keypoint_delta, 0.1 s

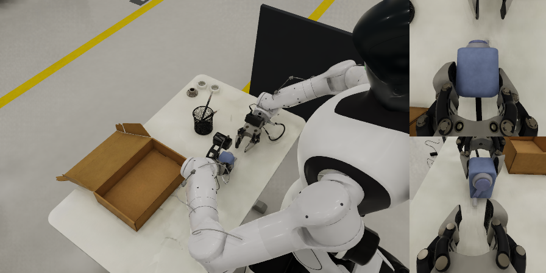R 143 1073 831, -53 24 -81, -83 1 55, 39. L 71 1077 758, 40 67 62, 84 0 -54, 62. Camera 1126, 0 77 64, 100 0 0

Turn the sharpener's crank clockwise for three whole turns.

R499499501497501503504501498 L500497500465499523535499478
